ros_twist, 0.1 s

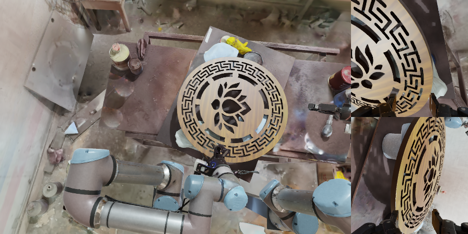R 509 -311 1106, 24 83 -51, -12 55 83, 54. L 269 140 1103, 56 19 -81, -72 60 -35, 54. Camera 172 278 2103, 23 2 -97, 9 -100 0

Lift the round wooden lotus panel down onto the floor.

right_twist: {linear: {x: 0.072, y: 0.037, z: -0.086}, angular: {x: 0.51, y: 0.10, z: -0.01}}
right_gripper: {position: 0.046}
left_twist: {linear: {x: -0.084, y: -0.091, z: -0.092}, angular: {x: -0.32, y: -0.75, z: 0.50}}
left_gripper: {position: 0.046}
